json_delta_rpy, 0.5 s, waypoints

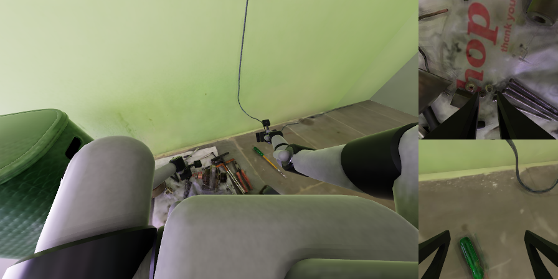R 688 -339 154, 73 -13 -67, 3 -98 22, 89. L 424 200 41, 5 -13 -99, -92 -40 0, 21. Base. Camera 61 61 750, 70 0 -71, 0 -100 0

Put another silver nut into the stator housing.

{"right": {"position": {"x": 0.2, "y": 0.3, "z": 0.2}, "rotation": {"roll": 0.0, "pitch": -0.1, "yaw": 0.0}}, "left": {"position": {"x": -3.6, "y": -7.3, "z": -24.6}, "rotation": {"roll": -0.1, "pitch": 0.5, "yaw": -0.3}, "grip": 0.22}}
